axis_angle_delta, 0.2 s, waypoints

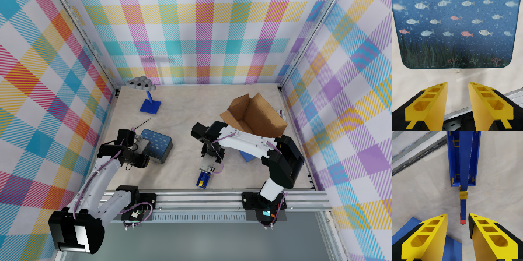R 179 -67 88, -5 -2 -100, 39 92 -3, 36. L 181 277 82, 26 -11 -96, -37 -93 1, 36. Camera -109 0 850, 51 1 -86, 0 -100 -2

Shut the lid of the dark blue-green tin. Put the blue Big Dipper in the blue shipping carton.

right position: 0.7 1.4 -1.6; rotation: 0.82 -0.57 0.03 3.7; gripper: 3.6
left position: 1.7 -0.3 -0.8; rotation: -0.03 -0.99 0.12 3.0; gripper: 3.6
